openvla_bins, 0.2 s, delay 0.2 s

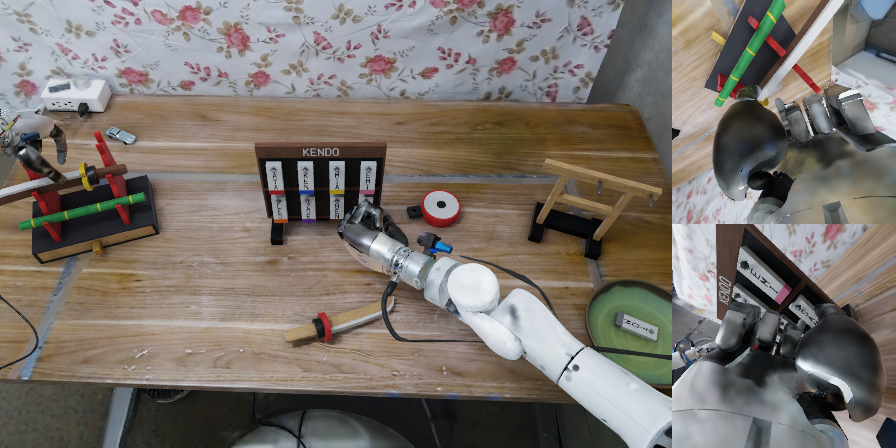R 57 -26 960, -1 -53 84, 100 0 2, 24, tips 32 -142 244, 31 -176 244, 29 -143 144, 51 -138 138, 63 -148 117. L -502 -98 930, -5 59 81, -31 -78 55, 33, tips -44 148 230, -43 192 230, -14 157 133, 6 160 130, 24 168 117. Camera 877, 0 -57 -82

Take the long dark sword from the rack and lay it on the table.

128 128 128 128 128 128 18 128 128 128 128 128 128 128 128 128 128 128 128 128 128 128 128 128 128 128 128 128 88 128 128 128 128 128 128 128 128 128 128 128 128 128 128 128
